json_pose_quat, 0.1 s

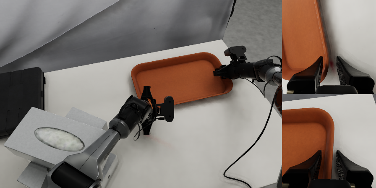R 549 -486 14, 69 14 -71, 3 -99 -17, 28. L 444 -147 21, 44 -40 -81, -80 24 -55, 27. Camera 29 18 733, 56 -17 -81, -28 -96 0
{"right": {"position": [0.549, -0.486, 0.014], "rotation": [0.083, -0.923, 0.020, -0.375], "gripper": 0.028}, "left": {"position": [0.444, -0.147, 0.021], "rotation": [0.073, -0.536, 0.785, -0.302], "gripper": 0.027}}

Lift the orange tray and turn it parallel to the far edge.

{"right": {"position": [0.551, -0.483, 0.020], "rotation": [0.109, -0.918, 0.063, -0.376]}, "left": {"position": [0.444, -0.145, 0.027], "rotation": [0.077, -0.529, 0.790, -0.301], "gripper": 0.028}}
